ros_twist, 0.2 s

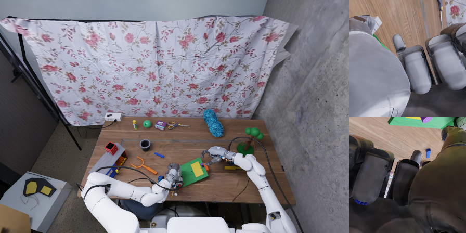R 498 -145 158, -13 43 -89, -96 -30 0, 39, tips -60 -143 231, -58 -191 231, -26 -142 131, -7 -150 124, 12 -154 121. L 462 94 96, 66 47 -58, 64 -76 11, 32, tips -54 144 227, -55 187 227, -20 146 129, -1 149 124, 18 153 119. Camera -65 66 1251, 66 -1 -75, 0 -100 0

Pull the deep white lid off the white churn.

right_twist: {linear: {x: 0.000, y: 0.000, z: 0.000}, angular: {x: 0.00, y: 0.00, z: 0.00}}
right_gripper: {position: 0.042}
right_thumb: {thumb_x: 0.000, thumb_y: 0.000, thumb_z: 0.000}
right_index: {index_x: 0.000, index_y: 0.000, index_z: 0.000}
right_middle: {middle_x: 0.000, middle_y: 0.000, middle_z: 0.000}
right_ring: {ring_x: 0.000, ring_y: 0.000, ring_z: 0.000}
right_little: {little_x: 0.000, little_y: 0.000, little_z: 0.000}
left_twist: {linear: {x: -0.129, y: -0.034, z: 0.013}, angular: {x: -0.31, y: -0.03, z: -0.40}}
left_gripper: {position: 0.031}
left_thumb: {thumb_x: 0.000, thumb_y: 0.000, thumb_z: 0.000}
left_index: {index_x: 0.000, index_y: 0.000, index_z: 0.000}
left_middle: {middle_x: 0.000, middle_y: 0.000, middle_z: 0.000}
left_ring: {ring_x: 0.000, ring_y: 0.000, ring_z: 0.000}
left_little: {little_x: 0.000, little_y: 0.000, little_z: 0.000}
